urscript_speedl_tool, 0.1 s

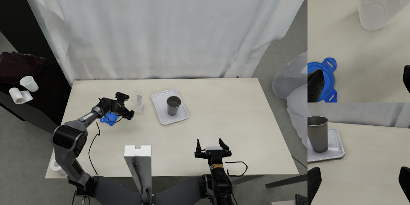R 270 813 294, 1 30 95, 100 -8 1, 99. L -178 877 499, 15 93 34, 90 1 -44, 98. Camera 990, 0 84 54, 100 0 0

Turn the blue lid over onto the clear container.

speedl(in_tool([0.000, 0.000, 0.000, 0.00, 0.00, 0.00]), a=5) # right
rq_move(0) # right
speedl(in_tool([-0.077, -0.215, 0.037, -0.02, -0.10, -0.02]), a=5) # left
rq_move(0) # left
